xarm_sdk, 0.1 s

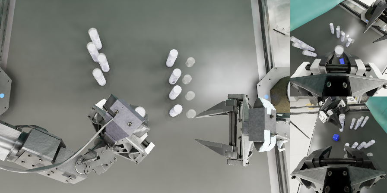R -99 -157 152, 7 85 -52, 100 -8 1, 48. L -67 -8 140, 56 -51 -65, -67 -74 0, 22. Camera -137 -3 677, 21 -3 -98, 1 -100 4
right.set_servo_cartesian([-98.5, -157.1, 152.1, 179.1, -58.7, 86.1])
right.set_gripper_position(729)
left.set_servo_cartesian([-66.7, -7.8, 139.7, 179.7, -49.5, -41.7])
left.set_gripper_position(324)

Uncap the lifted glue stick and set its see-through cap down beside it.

right.set_gripper_position(749)
left.set_servo_cartesian([-77.9, -46.5, 133.3, 180.8, -49.5, -47.0])
left.set_gripper_position(165)
